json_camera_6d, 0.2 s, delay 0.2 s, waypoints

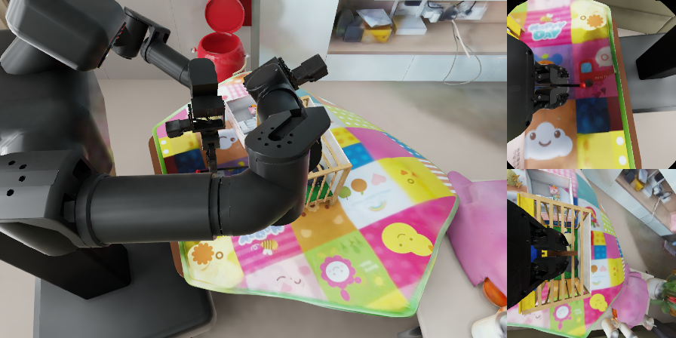R 141 -113 877, 47 36 81, 31 79 -53, 12. L -142 -3 1051, -4 71 70, -24 -69 68, 8. Camera 915, 0 -56 -83
{"right": {"position": [0.141, -0.113, 0.877], "rotation": [0.828, -0.498, -0.259, 0.309, 0.789, -0.531], "gripper": 0.012}, "left": {"position": [-0.142, -0.003, 1.051], "rotation": [-0.970, 0.145, -0.196, -0.241, -0.690, 0.683], "gripper": 0.008}}

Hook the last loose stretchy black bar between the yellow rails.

{"right": {"position": [0.138, -0.115, 0.877], "rotation": [0.824, -0.502, -0.263, 0.309, 0.787, -0.534], "gripper": 0.000}, "left": {"position": [-0.152, -0.031, 1.010], "rotation": [-0.876, 0.146, -0.461, -0.483, -0.262, 0.836], "gripper": 0.000}}
